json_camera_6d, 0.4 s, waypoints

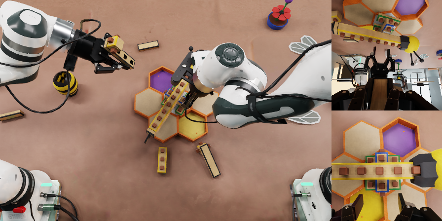R 88 -51 986, -20 22 95, 53 -79 30, 63. L -124 -153 854, 87 29 41, 15 -93 34, 31. Camera 1042, -2 -36 -93
{"right": {"position": [0.088, -0.051, 0.986], "rotation": [-0.825, -0.564, -0.039, 0.529, -0.794, 0.298], "gripper": 0.063}, "left": {"position": [-0.124, -0.153, 0.854], "rotation": [-0.475, 0.233, 0.848, 0.148, -0.929, 0.338], "gripper": 0.031}}

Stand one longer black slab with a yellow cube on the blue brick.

{"right": {"position": [0.085, -0.051, 0.989], "rotation": [-0.829, -0.557, -0.049, 0.520, -0.800, 0.301], "gripper": 0.063}, "left": {"position": [-0.124, -0.153, 0.854], "rotation": [-0.479, 0.237, 0.845, 0.145, -0.928, 0.342], "gripper": 0.000}}
